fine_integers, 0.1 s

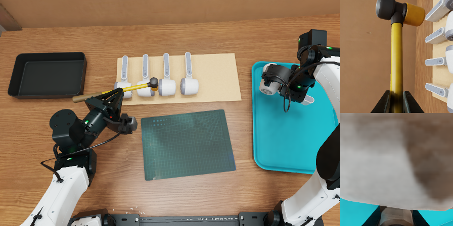R 397 -334 90, 13 -13 -98, 87 -46 17, 21. L 356 191 194, 85 -50 -18, -23 -4 -97, 13. Camera 65 39 801, 35 2 -94, -1 -100 -2
39717,-33390,9006,25397,15279,612,2080,35593,19082,19439,-11615,17113,-15510,1267

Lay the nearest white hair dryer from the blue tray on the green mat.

37908,-30451,10309,27197,11509,631,0,35605,19104,19418,-11622,17108,-15492,0
